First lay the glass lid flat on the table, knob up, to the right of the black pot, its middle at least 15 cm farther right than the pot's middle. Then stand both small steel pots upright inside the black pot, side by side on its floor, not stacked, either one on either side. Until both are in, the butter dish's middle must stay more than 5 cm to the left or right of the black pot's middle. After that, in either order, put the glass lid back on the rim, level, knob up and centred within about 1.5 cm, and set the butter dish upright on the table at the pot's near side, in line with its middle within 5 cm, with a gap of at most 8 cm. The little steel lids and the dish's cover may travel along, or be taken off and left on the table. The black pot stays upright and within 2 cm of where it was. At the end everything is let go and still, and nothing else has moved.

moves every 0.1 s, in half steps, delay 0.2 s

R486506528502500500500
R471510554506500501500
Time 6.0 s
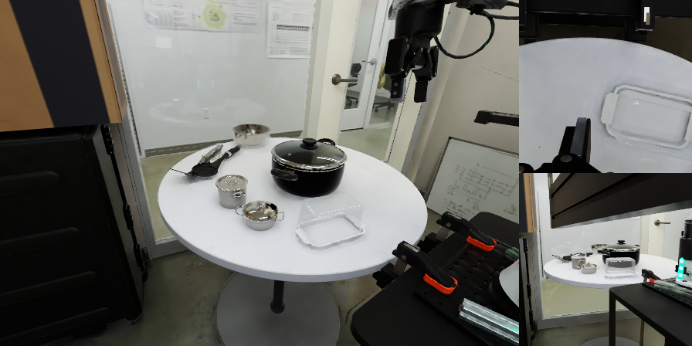C527 R574527374504598479418491443089e638431293

R452520602512502502500
R436528640514502502500
R428536667516502500500
R423540682516502500500
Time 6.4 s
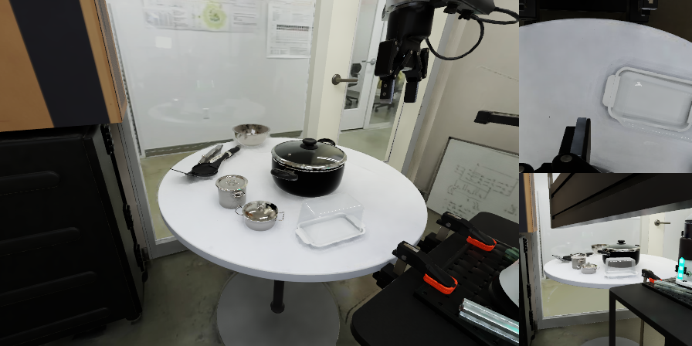C527 R570528381502599483418492443089e635430298

R422544688516502500500
R422544692516502500500
R430538677514502500500
R437534662514502498500
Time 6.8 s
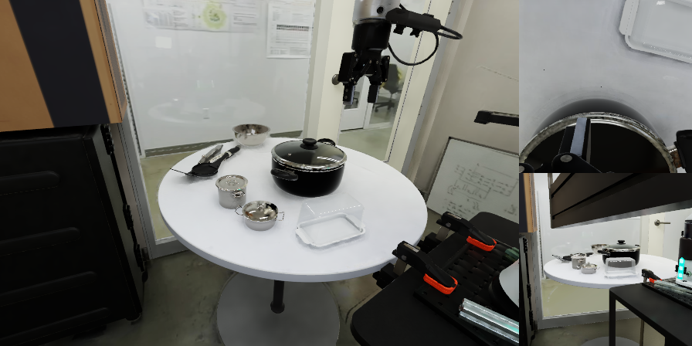C527 R559533404499600493417495444089e622426315

R458522615510502498500
R475510573506502499500
R490500539
R498492524
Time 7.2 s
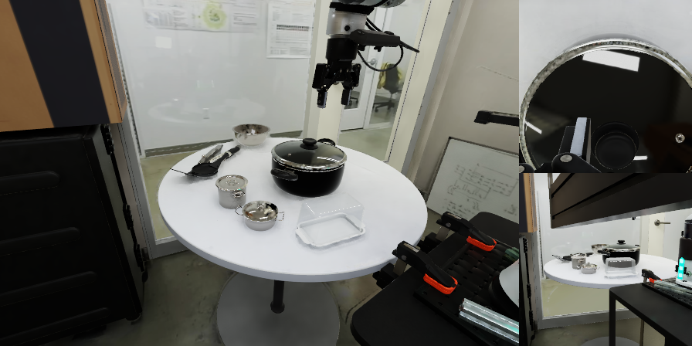C527 R550539424499600498417498444089e612428331

R502490516
R504490513
R504494511
R503496507
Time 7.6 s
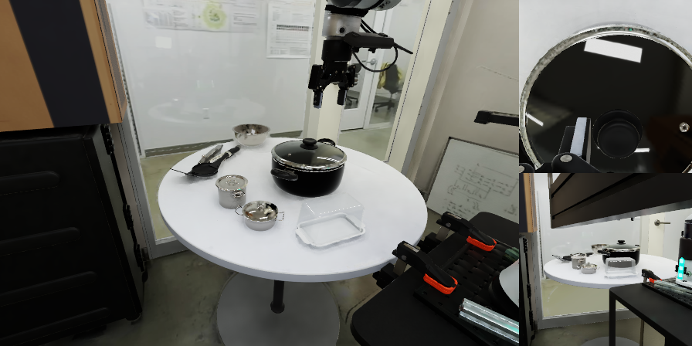C527 R549539427499600499417499444089e610429333

hold
hold
hold
hold
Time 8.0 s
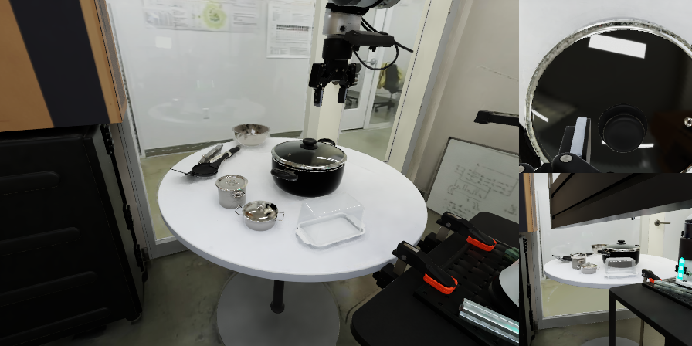C527 R549538428499600500417499445089e610429333

R492518515500498500487
R483534532500498500487
R471566558500498500489
R461596581
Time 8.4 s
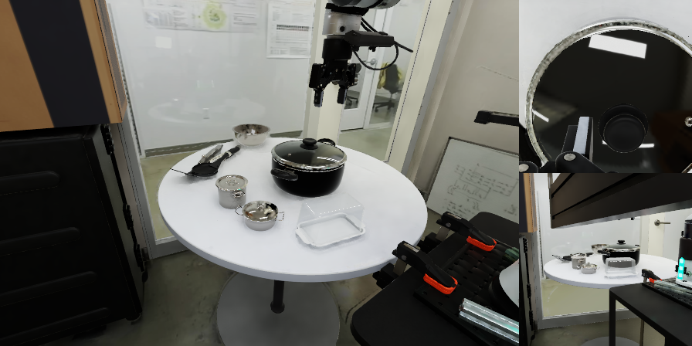C527 R549539428499600500416499445082e609429335

R457620593
R455634596
R464626579
R471614560
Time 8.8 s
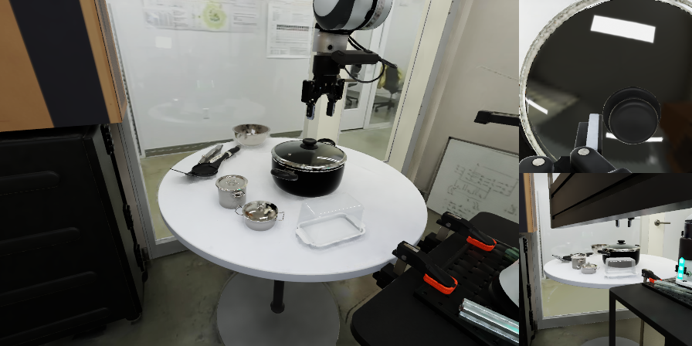C527 R545551437500600501416500446076e603434344

R480588535
R489566519
R493536509
R495514505
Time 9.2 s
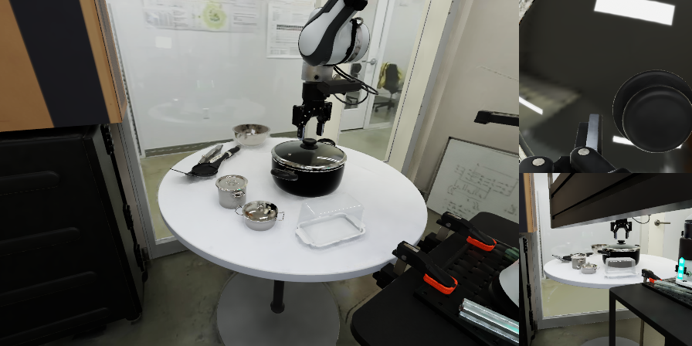C527 R542568445501600500416501446076e595442356

R495500505
R495496503
R496498501
hold
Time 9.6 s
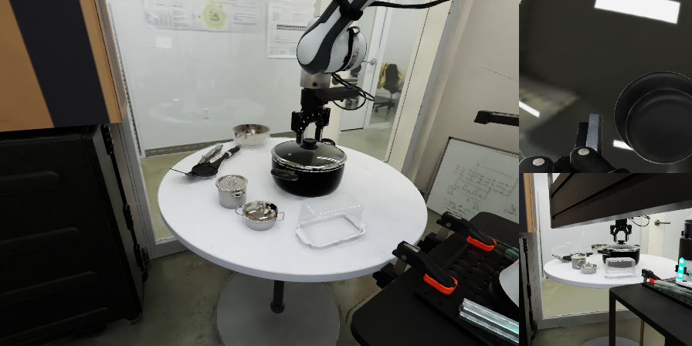C527 R541571446501600500416501445076e594444359

hold
hold
hold
hold
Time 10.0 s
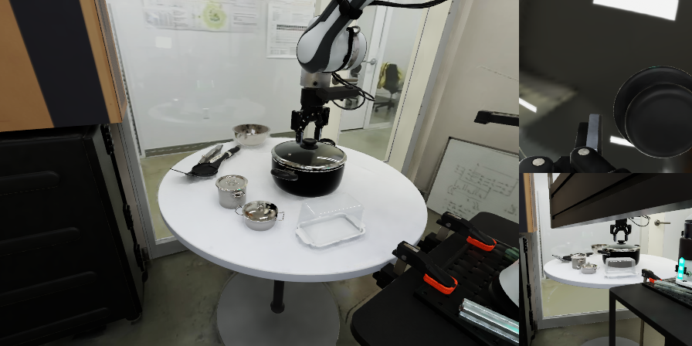C527 R541571446499600500417499444076e594444359

R500502498500502500460
R500502498500502500460
R500502498500502498460
R502502498500500498460
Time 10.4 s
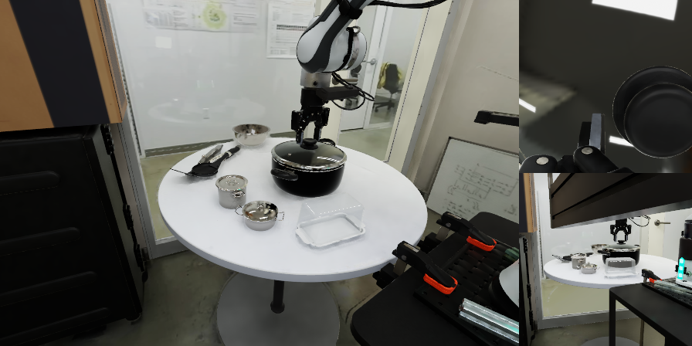C527 R541571446499600500417499444068e594444359

R502502498500500498460
R502500498500500498460
R502500498500500498460
R502500498500500498460
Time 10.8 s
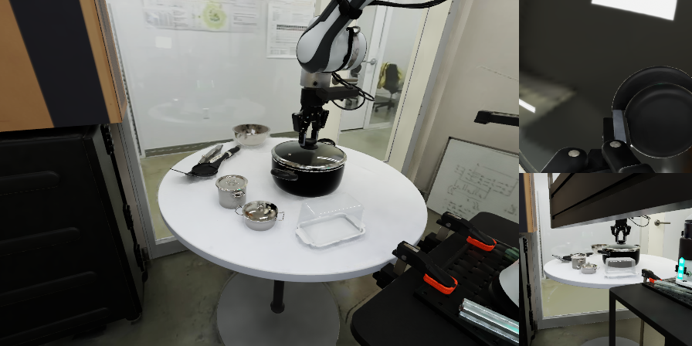C527 R541571446499600500417499444048e594444359

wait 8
R505476495
R507452491
R543432498
R580414506
R623420519
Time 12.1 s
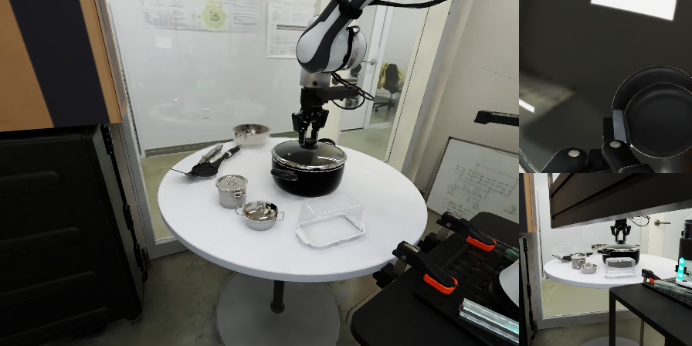C527 R541570446500600500417500444048e594443358

R652434527
R664452525
R663464521
R655470518497498506490
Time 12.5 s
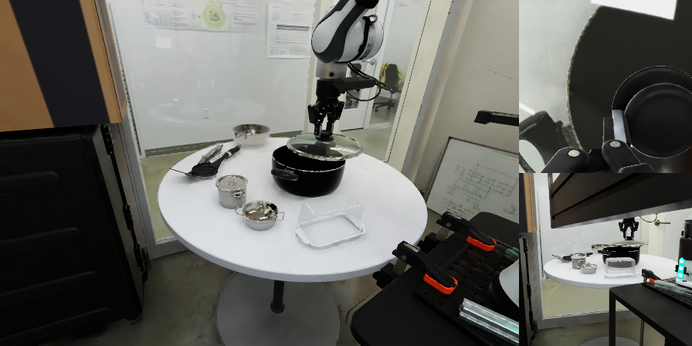C527 R557564450502600500416502446048e599440356

R649470519499496508490
R643470520501496508490
R642468522503496509490
R627492528503498509490
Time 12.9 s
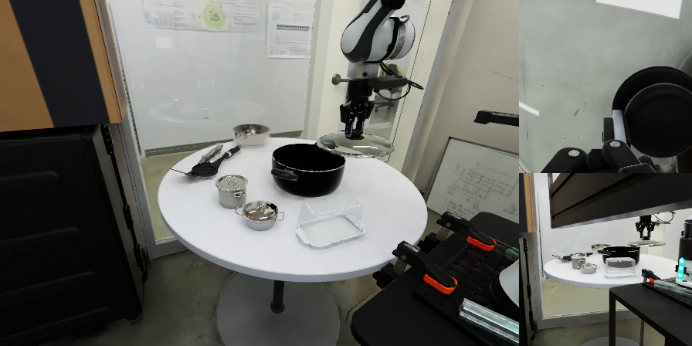C527 R583565454504600498416502446048e606438356

R616518536504498511490
R570564529504498511490
R535606524505496509490
R504626517503496507490
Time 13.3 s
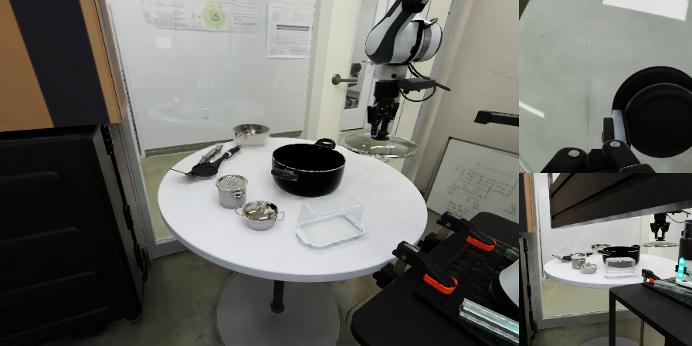C527 R605567457503600498416501446048e611439358

R486630514503496507490
R481604517503498507490
R484576522505498509490
R490544527505500509490
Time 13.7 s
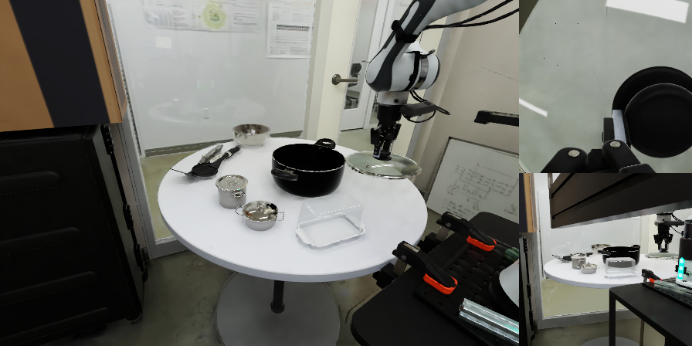C527 R609587456503600497417501445048e610445367

R491522529507500509490
R491506529507500509490
R490502525507500509490
R490500523505500509490
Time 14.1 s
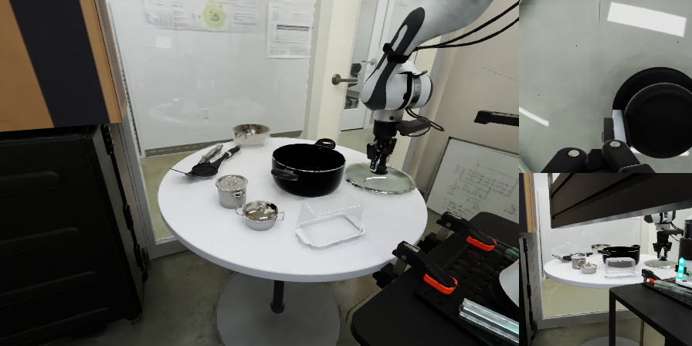C527 R608597455503600497417501445048e609451373

R490500523505500507490
R493500521505500507490
R491500521505500507490
R491500521505500507490
R491500521505500507490
R493500519505500507490
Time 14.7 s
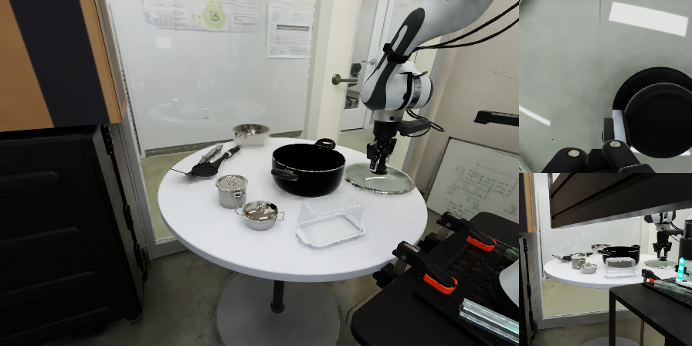C527 R608597455503600498417501445048e609451373

R496498516
R498498510
R499498504
hold
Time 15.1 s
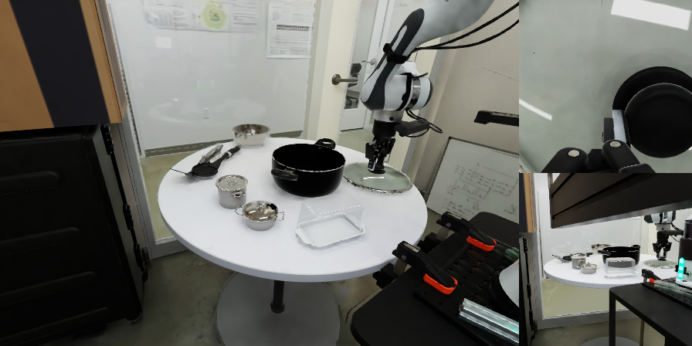C527 R607597458500600500416500445048e610451374

R498498498
R499498496
R499498496
R499498496
R499498496
R499498496
R499498496
R499498496
R499498496
R499498496
R499498496
R499498496
R499498496
R499498496
R499498496498500500518
R499498496498500500518
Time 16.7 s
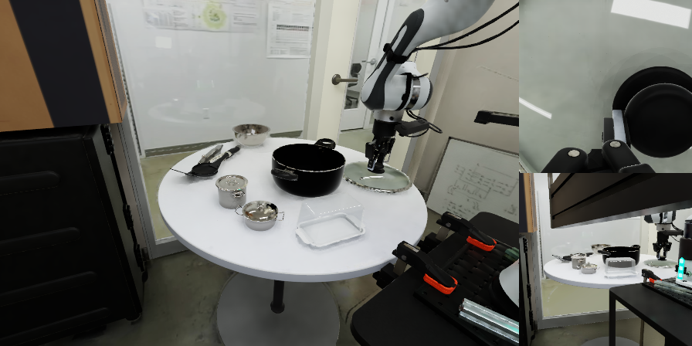C527 R607597459500600500417500445048e610452374

R499498496498500500518
R500498498500500500518
R504498501500500498510
R506500503
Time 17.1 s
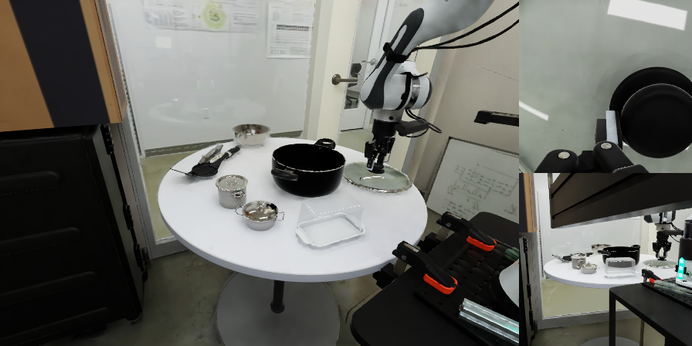C527 R607597458499600499417499445060e610452374

R506500501
R506500501
R506500501
R506500501
R504500501
hold
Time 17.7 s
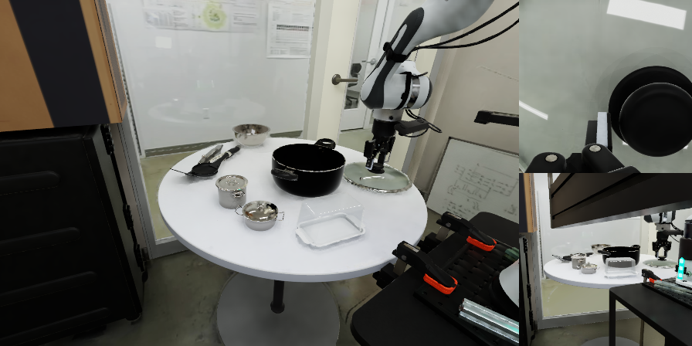C527 R607597458499600499417499445066e610451374

hold
R501476496
R501452492
R492404485
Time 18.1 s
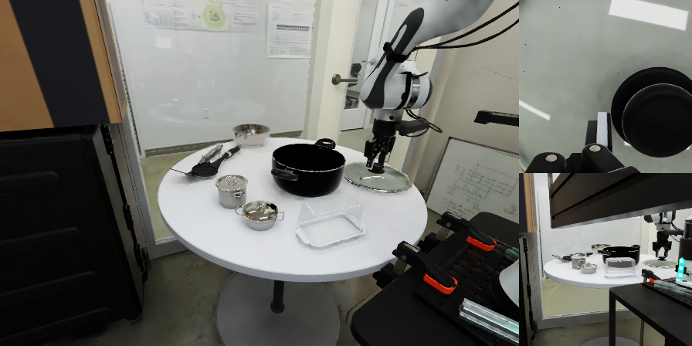C527 R607597458500600499417499445066e610451373

R481364477
R445360447
R413370420
R383414393
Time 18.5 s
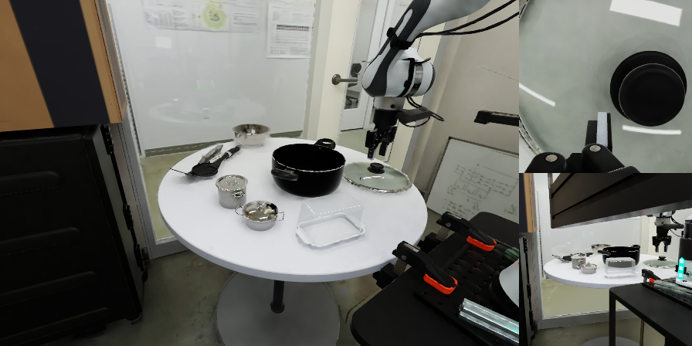C527 R606585458500600499417500444066e610446368

R367454380
R364480374
R363492376
R365492380
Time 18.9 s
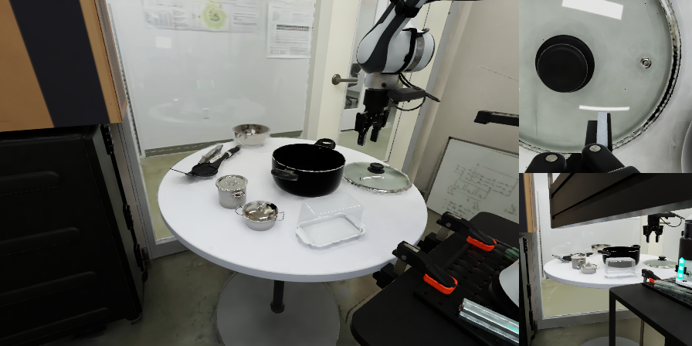C527 R588571446500600499417499444066e608436354

R366490386
R365488390506504503500
R365488392508504503500
R364488394508504503500
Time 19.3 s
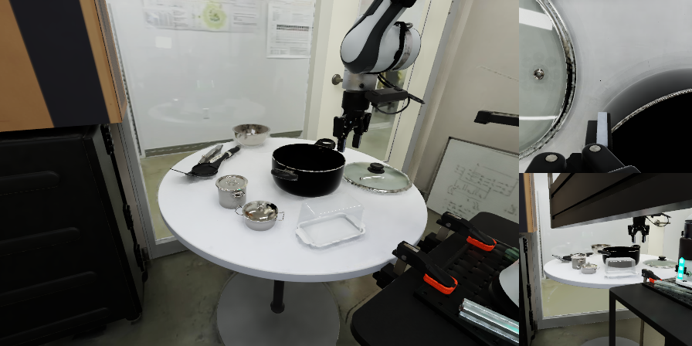C527 R566570428501600497417499444066e605433345

R364488394506502503500
R362488396506502503500
R362488396506504503500
R362490398504504503500
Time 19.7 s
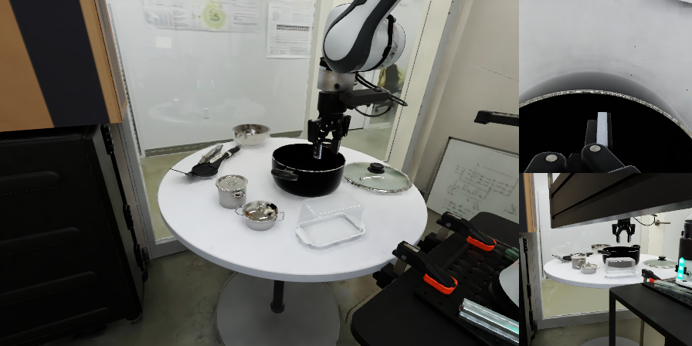C527 R545569411501600498418499443066e603432339

R360490400
R368490413
R378494423
R416500455
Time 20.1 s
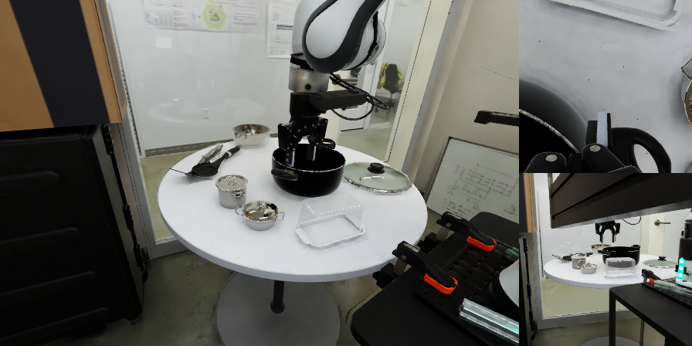C527 R525567394500600499418499443066e599431335

R450508482
R477512503
R488512510
R490510511
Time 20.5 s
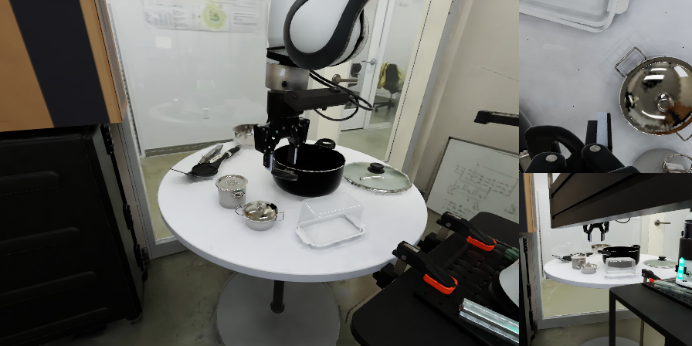C527 R513565385499600500418499443066e596432333

R490510511
R493508509
R493506505
R496504501
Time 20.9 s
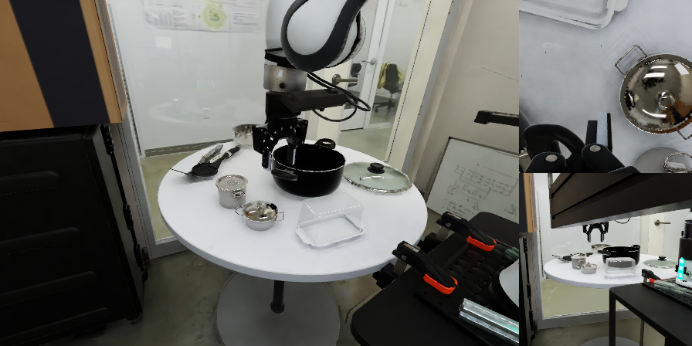C527 R513566386499600500417499444066e595433334

hold
R499498496
R501498496
R502498498
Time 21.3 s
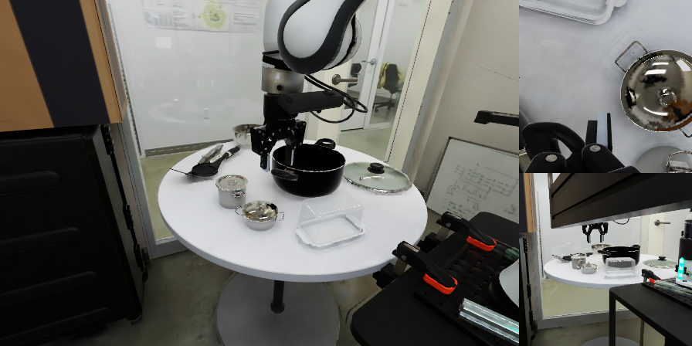C527 R512567387499600499417499445066e594433335

R502498498
R504498501
R502498498
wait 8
R502498498
R502506500502486498488
R502514500502472498488
